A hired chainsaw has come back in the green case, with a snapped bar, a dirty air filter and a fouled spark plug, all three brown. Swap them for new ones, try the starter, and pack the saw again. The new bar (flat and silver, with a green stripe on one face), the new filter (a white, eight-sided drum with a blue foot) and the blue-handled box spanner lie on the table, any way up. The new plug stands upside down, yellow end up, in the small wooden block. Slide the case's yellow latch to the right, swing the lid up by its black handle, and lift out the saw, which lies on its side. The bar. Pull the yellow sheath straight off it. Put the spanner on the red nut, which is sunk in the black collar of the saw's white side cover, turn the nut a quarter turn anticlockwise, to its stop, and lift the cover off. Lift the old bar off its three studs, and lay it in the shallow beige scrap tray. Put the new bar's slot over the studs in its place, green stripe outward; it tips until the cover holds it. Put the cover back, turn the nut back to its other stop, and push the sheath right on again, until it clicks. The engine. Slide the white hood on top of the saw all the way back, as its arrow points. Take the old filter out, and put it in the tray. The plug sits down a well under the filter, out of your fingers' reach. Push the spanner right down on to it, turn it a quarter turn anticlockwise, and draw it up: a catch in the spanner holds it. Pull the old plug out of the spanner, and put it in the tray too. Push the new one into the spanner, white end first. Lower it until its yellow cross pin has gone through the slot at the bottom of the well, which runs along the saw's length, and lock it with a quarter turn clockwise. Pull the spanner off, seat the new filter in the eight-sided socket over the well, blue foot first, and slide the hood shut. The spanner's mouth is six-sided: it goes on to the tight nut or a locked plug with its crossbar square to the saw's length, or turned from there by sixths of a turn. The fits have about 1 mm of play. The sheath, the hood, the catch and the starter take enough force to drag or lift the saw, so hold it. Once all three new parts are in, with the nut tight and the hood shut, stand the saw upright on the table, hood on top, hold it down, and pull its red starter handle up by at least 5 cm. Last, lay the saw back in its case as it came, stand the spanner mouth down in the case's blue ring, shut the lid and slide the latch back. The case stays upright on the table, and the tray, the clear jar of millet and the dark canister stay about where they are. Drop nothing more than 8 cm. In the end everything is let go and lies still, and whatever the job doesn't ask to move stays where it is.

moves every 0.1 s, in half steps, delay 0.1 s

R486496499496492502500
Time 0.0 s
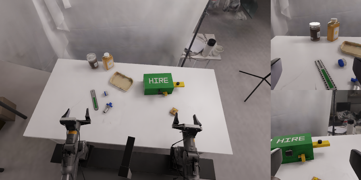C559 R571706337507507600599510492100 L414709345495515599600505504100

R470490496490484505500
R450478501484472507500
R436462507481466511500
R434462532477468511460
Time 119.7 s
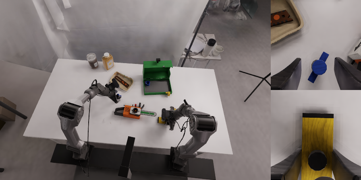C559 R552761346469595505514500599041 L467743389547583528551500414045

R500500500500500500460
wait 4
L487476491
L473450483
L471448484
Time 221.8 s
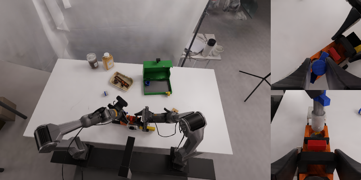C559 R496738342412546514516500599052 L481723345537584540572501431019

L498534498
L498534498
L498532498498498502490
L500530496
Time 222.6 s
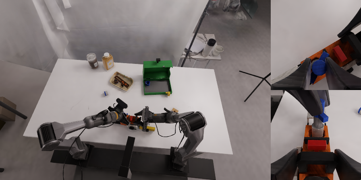C559 R496738342412546514516501599052 L481729346533584544579500439019

L496520496496462504490
L496522498496460504490
L496524498496458504490
L496524498496458504490
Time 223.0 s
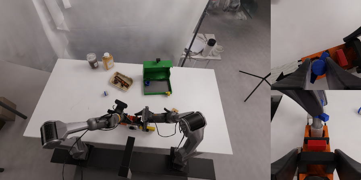C559 R496738342412546514516500599052 L481731346522584549591500458019

L498516498498458502490
L498506498500458500490
L498504496500462500490
L496502496500464502490
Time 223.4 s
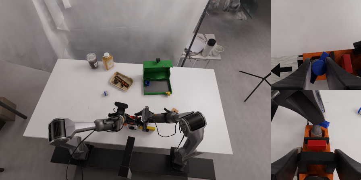C559 R496738342412546514516500599052 L480734346512585552597500477019

L498504496500474502490
L498506496500482502490
L500512496500492502490
L500514496
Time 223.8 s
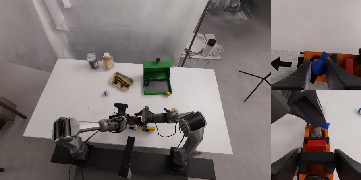C559 R496738342412546514516500599052 L480735346504585553600500491019

L500516496
L500518496
L498516496
L498516496
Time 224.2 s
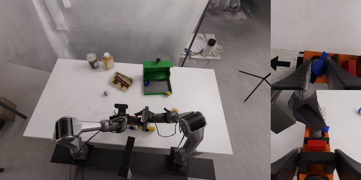C559 R496738342412546514516500599052 L480737346503585553600501493019

L498514496
L498512496
L498508496
L498504496502508502490
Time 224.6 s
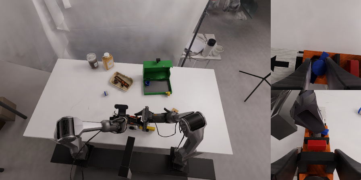C559 R496738342412546514516500599052 L480739346503585553600501493019

L496504498502514502490
L498504496500522502490
L498504496500526502490
L500504496500526502490
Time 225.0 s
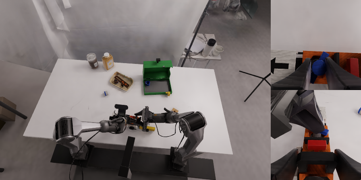C559 R496738342412546514516500599052 L480739346507584554599501487019

L500506496500526502490
L500506496500526502490
L500506496500526502490
L500504496500532502490
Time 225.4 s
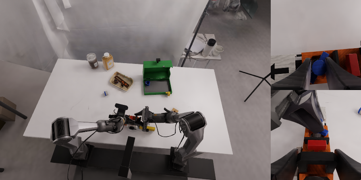C559 R496738342412546514516500599052 L480739346513584552597501474019

L500504496500536502490
L500504496500542502490
L500502496500546502490
L502502496500550502490
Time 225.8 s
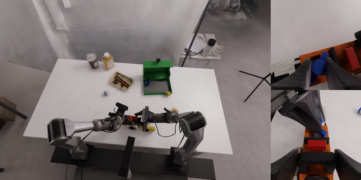C559 R496738342412546514516500599052 L481739346525584548588501452019

L502502496500550502490
L500502496502550500490
L500502496502550500490
L500504496502550500490
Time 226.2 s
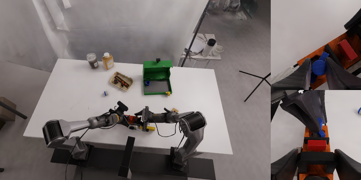C559 R496738342412546514516500599052 L481739346537585539571501430019

L498504496502550502490
L498504496502550502490
L498506494500550502490
L498506494500550502490
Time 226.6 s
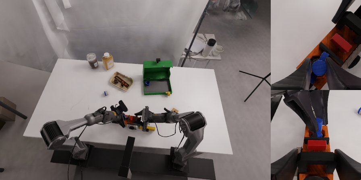C559 R496738342412546514516500599052 L481739345545584529552501415019

L500506492500552502490
L502504492500552502490
L502504492498552502490
L500504492498552502490
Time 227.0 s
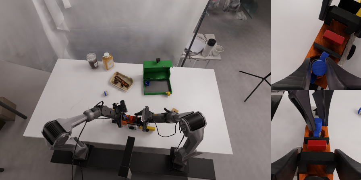C559 R496738342412546514516500599052 L481739345552584513524501403019

L500504492498552502490
L500504492498552500490
L500504492498552500490
L500504492500552500490
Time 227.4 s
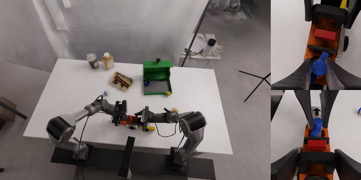C559 R496738342412546514516500599052 L482739345553585498496500400019

L500504492500552500490
L499504490498550500490
L499504490498550500490
L500504492498540500490
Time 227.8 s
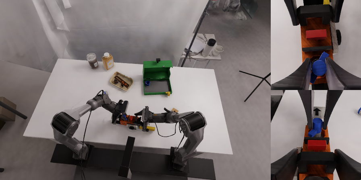C559 R496738342412546514516500599052 L481739344551584484470500405019

L500502492498530500490
L500504492498518500490
L500502494498510500490
L500502496500506500490
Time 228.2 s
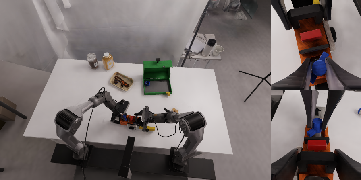C559 R496738342412546514516500599052 L481739344549584479460500408019

L500504496500506500490
L500504496500506500490
L500502496500506500490
L500502496
L500502496
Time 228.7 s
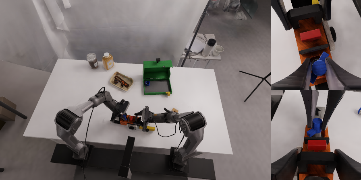C559 R496738342412546514516500599052 L481739344549584478459500409019

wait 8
L500502498500494500490
L500502498498486500490
L500502500498474500490
L500502498498466500490
R500508500 L500502498496464500490
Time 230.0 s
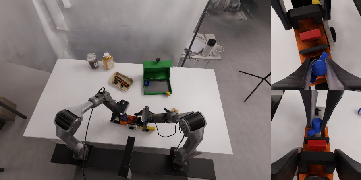C559 R496738342412546514516500599052 L481739344550584480461502408019

R500514500 L502502500496466500490
R500514500 L502494500494474500490
R502512500 L502488500494478500490
R502514500 L502490498494482500490
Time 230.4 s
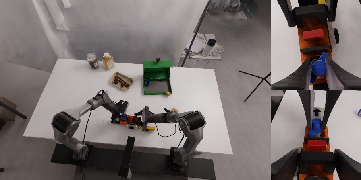C559 R496738342411544514516500599052 L481739344551585486471502404019

R504514500 L502484498496486498490
R504514500 L502478498496486498490
R504514500 L502478498496486498490
R504514500 L504474500498486498490
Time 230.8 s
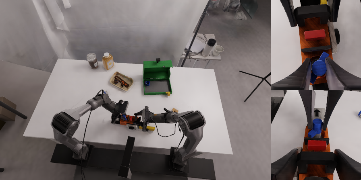C559 R496737342411544514515499599052 L481738344551585486473501404019

R504512500 L504472500498488498490
R506512500 L504474500498488498490
R506512500 L506474500498488496490
R506510500 L506474500498488496490
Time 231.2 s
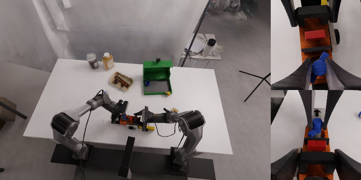C559 R495737342411543514515499599052 L481738344550585487474501403019

R504508500 L506474502498488496490
R504508500 L506476500498490496490
R504508500 L506476500498490496490
R504508500 L506478500498492496490
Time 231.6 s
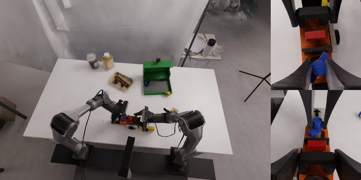C559 R495737342411543514515499599052 L481737344551585488476501403019

R504506498 L504488500498494496490
R504506498 L504496500
R504506498 L504498500
R504506498
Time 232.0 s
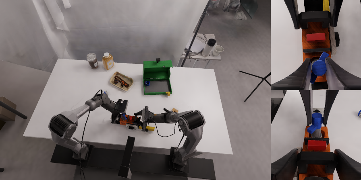C559 R495738342411543514516500599052 L481735344552585489478501402019

R502506500
R502504500
R502504500
R502506498
R502506498
R502504500
R502504500
R504504500 L500478500500494500490
R504506500 L496456502500488500490
R502506500 L494436504500484498490
R502504498 L492426508500482500490
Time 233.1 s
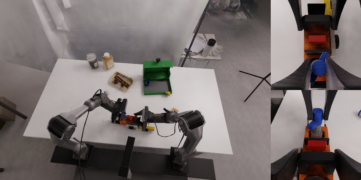C559 R495738342411543514516500599052 L481730344554584491484500401019

R502504498 L490438537502472502490
R502504500 L487454563502464506490
R502504500 L483480555502472508490
R502504500 L480494565503470510490
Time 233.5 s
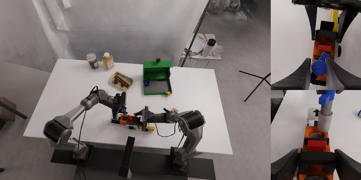C559 R495738342411543514516500599052 L482720349556582499498499400019

R502506498 L478506579503462512490
R504506500 L480508567503470510490
R504504500 L476512575505464510490
R502504500 L475514588504460508490
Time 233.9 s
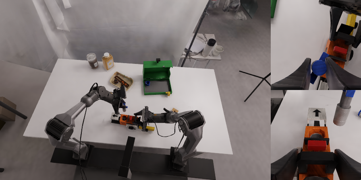C559 R495738342411543514516500599052 L481719357554584506515497401019

R502506498 L476514573504468508490
R502504498 L472518578506464508490
R502504500 L471522586506460508490
R502504500 L474518572506468508490
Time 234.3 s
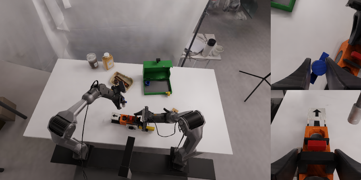C559 R495738342411543514516500599052 L480720367551585515534497406019

R502504500502500498519 L470522578506466506490
R502506498502500498519 L467526584506460506490
R502504500500500498515 L468522570506468506490
R488474501501498512500 L464528574508466506490
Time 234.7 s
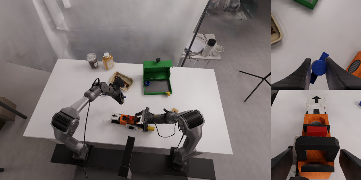C559 R498743342415551515517499599069 L477724377546585524552496415019

R484464501503498516500 L462534578508462504490
R486468503503498514500 L466530570508468504490
R490474503503498510500 L462536570510468503490
R494482504 L458544570510466505490
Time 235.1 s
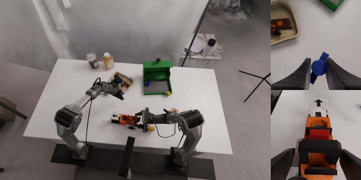C559 R497741341413548514515500599070 L474729386541585533567496426019

R496488504 L463538560508472506490
R496492504 L470542540506482506490
R498496502 L475546523506492508490
R514490501 L479536515506496508490
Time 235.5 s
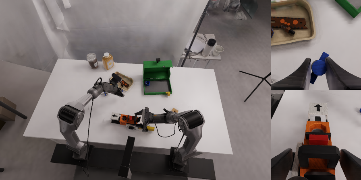C559 R496740342412545514515499599070 L471735393536584540577497436019

R526486499 L483524513504498506490
R532486496 L487512511504500506490
R532490494498502500500 L487508511504500506490
R526498491 L487506511506500506490
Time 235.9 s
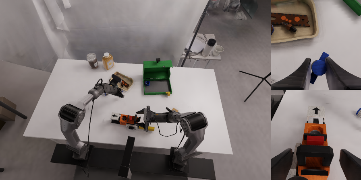C559 R500736342412545514515497599070 L470737394535584540578497437019

R522500491 L487506511506502506490
R520502491 L486506509504502506490
R519500489 L488508505
R521500489 L494506500
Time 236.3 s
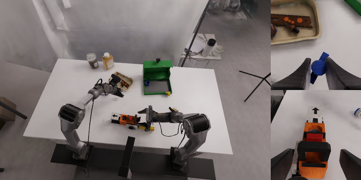C559 R502735342412544515515497599070 L469737395535584542578499437019

R521500489
R516502491
R510506491
R508508492
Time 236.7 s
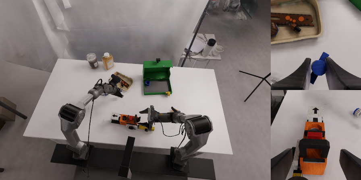C559 R504734342412544515515497599070 L468738395534584542578500437019

R506508492
R506508492
R506508494
R504506496
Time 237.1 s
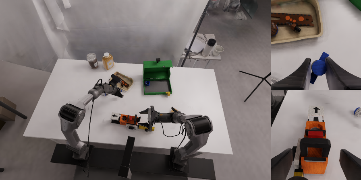C559 R504734341412545514515498599070 L468738395534584542577500437019

R502504498
hold
hold
hold
